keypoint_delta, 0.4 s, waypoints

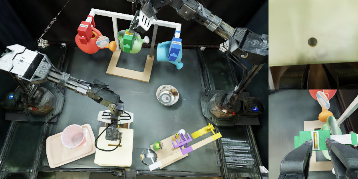R -3 517 560, -64 76 14, 24 3 97, 20. L -65 783 201, -2 98 -21, -100 -1 5, 13. Camera 840, 2 89 45, 100 -2 0

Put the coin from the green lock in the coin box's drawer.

R496506498507503509500503483 L500500500497499501506499501
